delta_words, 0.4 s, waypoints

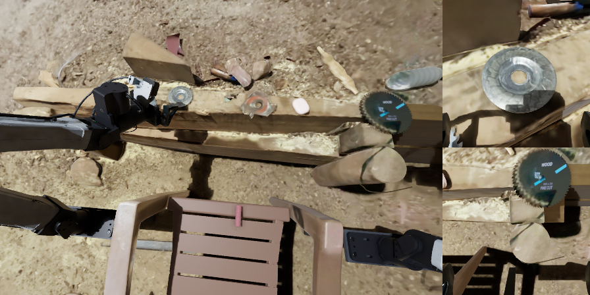R 486 259 172, 2 90 44, 100 1 -7, 98. L -219 504 353, 42 54 73, 87 -2 -49, 98. Camera 564, -3 94 35, 100 4 0

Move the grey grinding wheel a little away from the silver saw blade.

L right 12 down 5 away 13 tipaway 3 tipright 1
